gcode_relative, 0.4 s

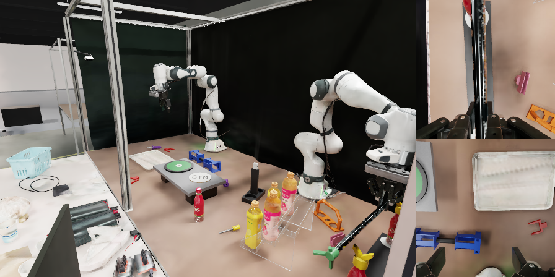R 502 -445 448, -15 -4 -99, 4 -100 3, 87. L 328 982 279, 4 -2 -100, 5 -100 3, 18. Camera 1284 1222 755, -56 -78 -28, -82 58 0

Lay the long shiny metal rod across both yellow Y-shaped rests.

T1 G91 G1 X0.0 Y0.0 Z0.0 A0.0 B0.0 C0.0 S87.3
T2 G91 G1 X0.1 Y1.1 Z-0.9 A0.2 B0.0 C-0.2 S0.3
